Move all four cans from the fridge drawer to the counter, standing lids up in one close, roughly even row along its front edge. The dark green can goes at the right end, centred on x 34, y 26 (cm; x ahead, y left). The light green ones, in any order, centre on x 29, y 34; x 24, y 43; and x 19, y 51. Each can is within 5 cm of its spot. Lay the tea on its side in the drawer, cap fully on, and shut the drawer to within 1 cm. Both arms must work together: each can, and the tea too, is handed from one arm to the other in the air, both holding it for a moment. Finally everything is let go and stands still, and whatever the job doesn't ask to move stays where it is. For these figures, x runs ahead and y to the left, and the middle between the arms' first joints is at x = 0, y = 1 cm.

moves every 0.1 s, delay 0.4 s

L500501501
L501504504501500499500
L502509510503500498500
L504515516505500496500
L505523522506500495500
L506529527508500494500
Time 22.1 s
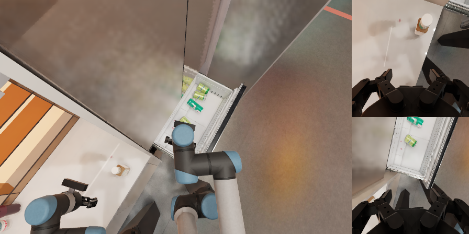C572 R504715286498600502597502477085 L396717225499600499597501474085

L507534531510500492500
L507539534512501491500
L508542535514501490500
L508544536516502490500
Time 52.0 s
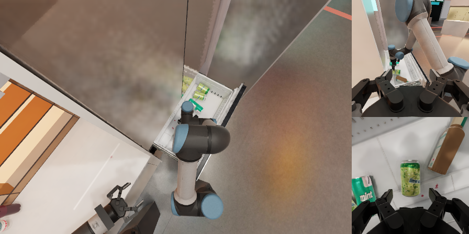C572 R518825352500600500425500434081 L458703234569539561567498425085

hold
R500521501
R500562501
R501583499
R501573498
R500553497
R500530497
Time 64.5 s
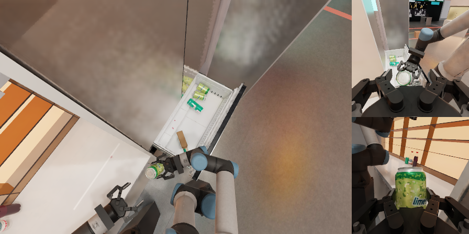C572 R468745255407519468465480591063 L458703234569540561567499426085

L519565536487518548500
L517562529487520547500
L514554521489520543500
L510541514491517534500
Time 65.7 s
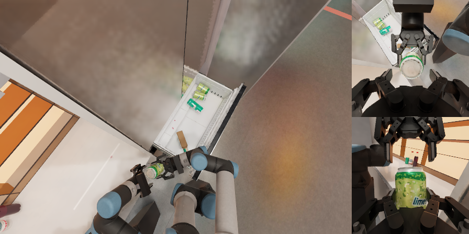C572 R468745254407519468465480591063 L465730250533588534537521409085

hold
hold
hold
hold
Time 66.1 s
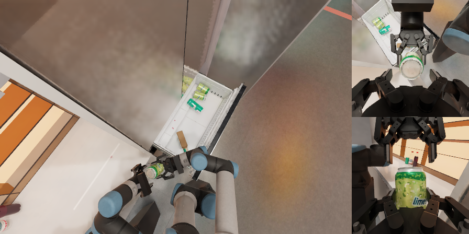C572 R468745255407519468465480591063 L466731250532589533536521409085

L504510504
L512531511499501501500
L516542513
L514539511
L509529507
L505518503
L502510501
L500506500
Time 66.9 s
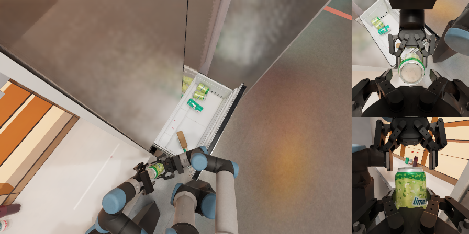C572 R468745255407519468465480591063 L468736252532589533535521409085

L500504500
L499502499
hold
hold
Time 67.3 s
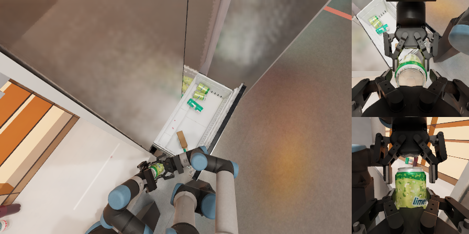C572 R468745255407519468465480591063 L470741254532589532535521409085

hold
hold
hold
L500499500500500500463
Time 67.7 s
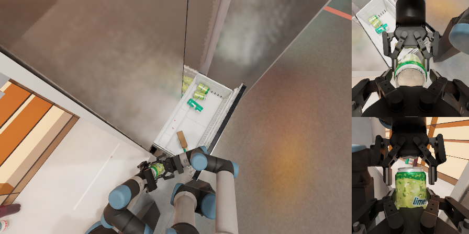C572 R468745255407519468465480591063 L470742254532589532535520409085

L500499500500500500463
L500499500500500500463
hold
L500499501500500500474
L499498501500500499485
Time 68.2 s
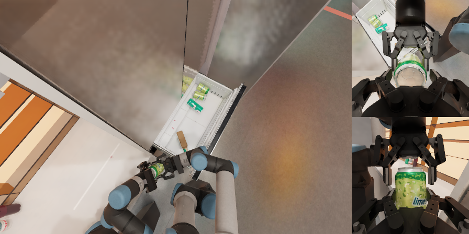C572 R468745255407519468465480591063 L470742254532589532535520409085

L499498501500500499485
L499498501500500499485
L499498502
L499498502
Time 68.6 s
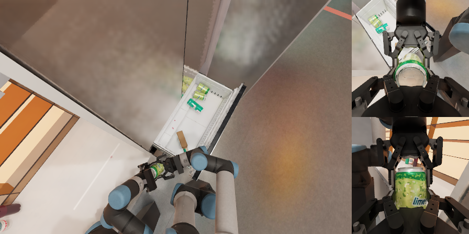C572 R468745254407519468464480591063 L470742254532589532535520409063

L499498502
L499499502
L499499502
L499499502
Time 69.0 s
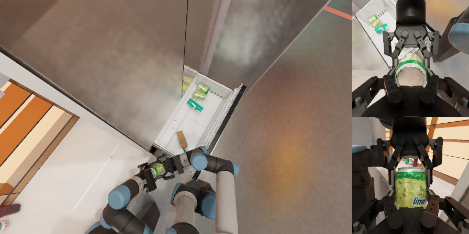C572 R468745254407519468464480591063 L470741253532589532535520408063

L499499502
L499499502
L499499502
R500500501500500500514 L499499502
R500500501500500500514 L499499502
R501500501500500500514 L499499502
R501500502500500500514 L499499502
R505500503500500500511 L499499502
R508499504 L499499502
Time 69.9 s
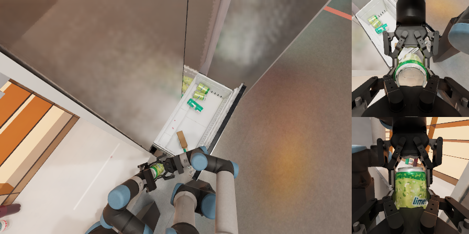C572 R468745254407519468464480591063 L470741254532589532535520408063

R511499504
R512498504
R512498504
R511498503
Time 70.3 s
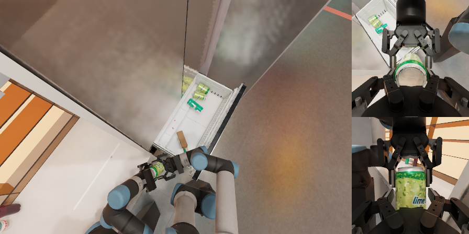C572 R469745255407519468465480591077 L469741254532589532535520409063

R511498503
R510498503
R507499502
R508494502
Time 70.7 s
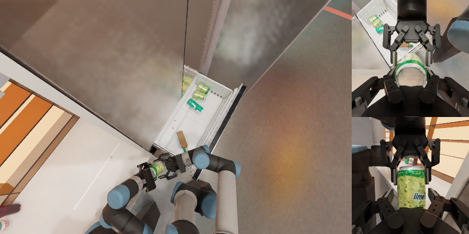C572 R471745256407519468465480591077 L469741254532589532535520409063

R508489503
R509485503
R507487502
R505490501
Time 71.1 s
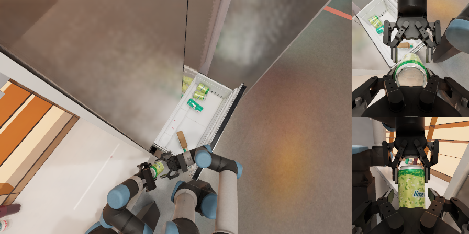C572 R474744256407519468465480591077 L469741254532589532535520409063

R503494501
R502497500
hold
hold
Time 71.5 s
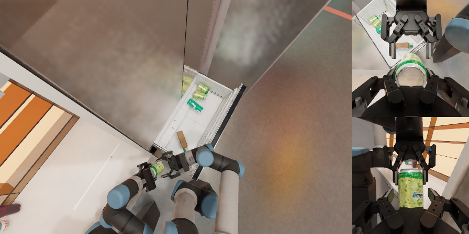C572 R475741257407519468465480591077 L469741254532589532535520409063

hold
hold
L493501500499498501490
L472506500497493503490
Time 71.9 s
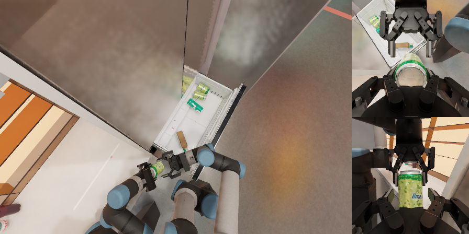C572 R476740257407519468465480591077 L469741254533589532535520409063

L441512499494485505490
L405518494490475507490
L372525483486466509490
L392521483488471507490
L377524467485466507490
L368526448483462507490
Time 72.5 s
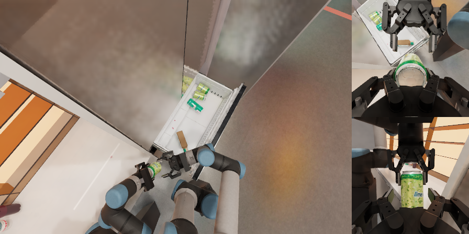C572 R476740257407519468464480591077 L464742254529590532540519410063

L394521453486469505490
L387523434484465505490
L389524419482462504490
L414519431485470503490
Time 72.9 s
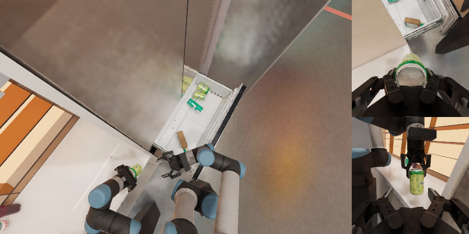C572 R476740257407519468464480591077 L436748250516595527560513421063

L418519420484468502490
L429517417485469501490
L439515418486471500490
L453512430488476500490
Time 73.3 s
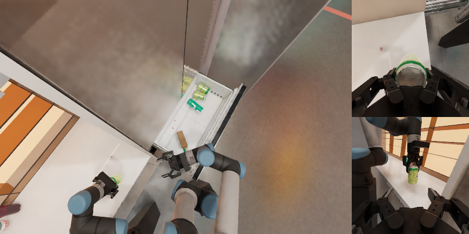C572 R476740257407519468464480591077 L408753237505598517580507441063

L470509450492484500490
L483506468495490500490
L491504482497495500490
L496502490498497500490
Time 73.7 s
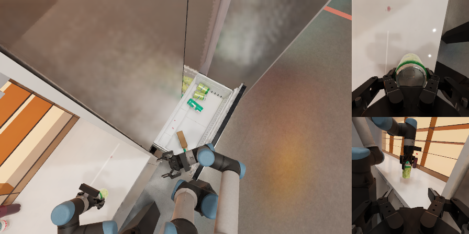C572 R476740257407519468465480591077 L390757218501600506593502462063

L498502494
L499501496
L499501497
L499501498
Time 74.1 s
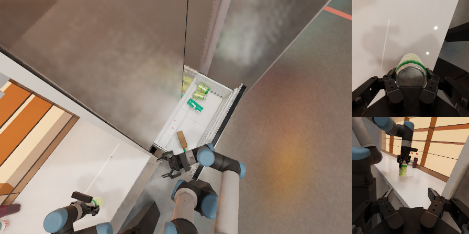C572 R476740257407519468465480591077 L385758209501600501596500472063

hold
hold
hold
hold
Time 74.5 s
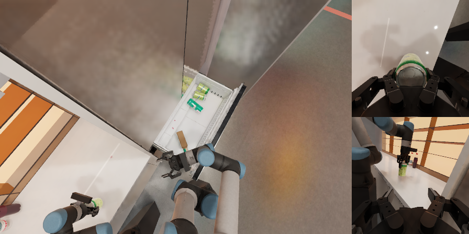C572 R476740257407519468464480591077 L384758208501600500596499473063

hold
L500512502
L500534502
L501545501
L501539501
L501528500
L501516500
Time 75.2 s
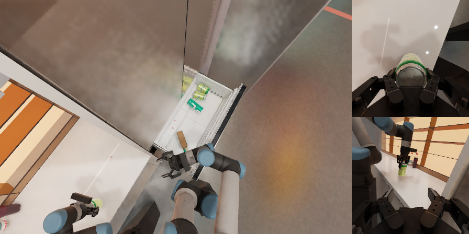C572 R476740257407519468465480591077 L384759208500600500596500474063

L501508500
L501504500
L501502500
hold
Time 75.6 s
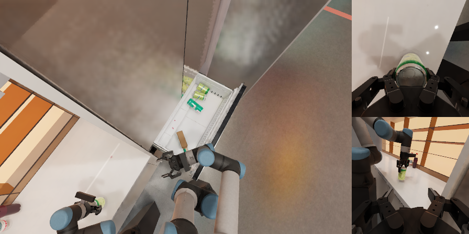C572 R476740257407519468465480591077 L384768208500600500596500474063

hold
hold
hold
R501501502502499500500
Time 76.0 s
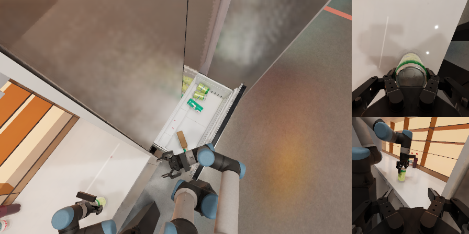C572 R476740257407519468465480591077 L384770208500600500596500473063

R505503506505497499500
R511507514511494498500
R520513524517489497500
R529520536524485496500 L499499501
R538529548531480495500 L499499501
R547538562537475494500
R555548576541471492500
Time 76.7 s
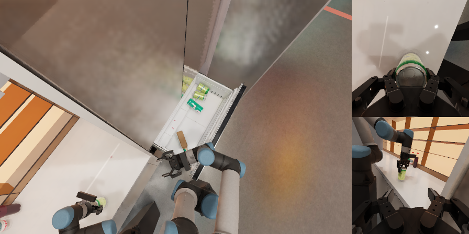C572 R477741258408520467462477590077 L385770207501600499596499473063

R561559590545467491500
R567569604547463490500
R552556585537471492500
R555562595538469491500
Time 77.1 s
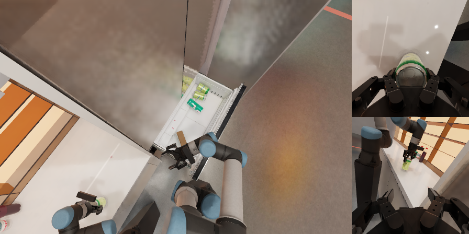C572 R485747268415533459449460576077 L385770208501600500596499473063

R557569605539466490500
R545556585531473492500
R550565600533469490500
R553573611535466488500
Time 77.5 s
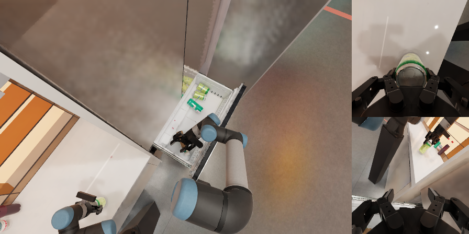C572 R500762290430554454429443541077 L384770208500600500596499473063

R542559591528473490500
R545567603530469488500
R545571611531468486500
R536556589524474488500
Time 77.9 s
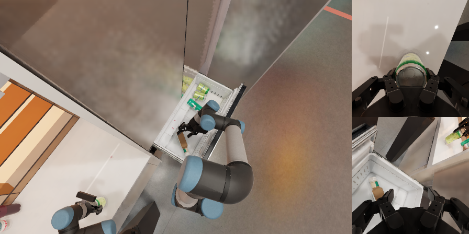C572 R512777312446572456419442504077 L384770208500600500596500473063

R537561598525472487500
R536563600525471485500
R536566605526470484500
R534566604526470483500
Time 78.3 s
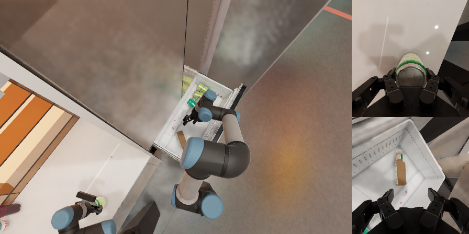C572 R523793336464587465417453470077 L384770208500600500596500473063

R530560596524473483500
R524552583520476485500
R518541567516481487500
R513530548512486490500
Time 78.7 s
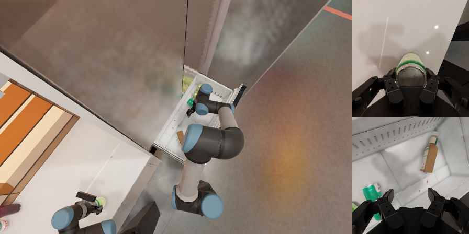C572 R531809360482596478423472443077 L384770208500600500596500473063

R508519531507491494500
R505510518504495496500
R502505510502498498500
R501502506
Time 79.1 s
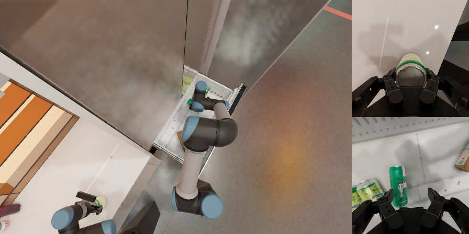C572 R538822380497600493435493425077 L384770208500600500596500473063

R501501504
R500500503
R500500502
hold
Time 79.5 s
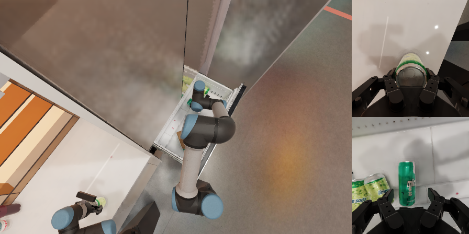C572 R539825386502600498438499421077 L384770208500600500596500473063

hold
hold
hold
hold
